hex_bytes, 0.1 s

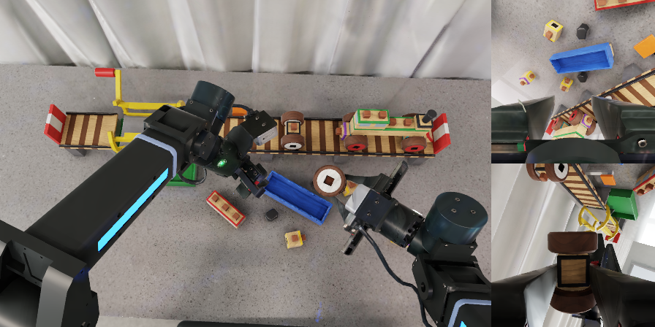R 147 594 169, -70 34 63, -52 36 -77, 32. L 15 645 203, 57 82 -3, -51 37 77, 46. Camera 845, -1 94 33, 100 1 0

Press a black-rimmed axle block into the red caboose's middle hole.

800800800800800800FEA83382F81279382472A719
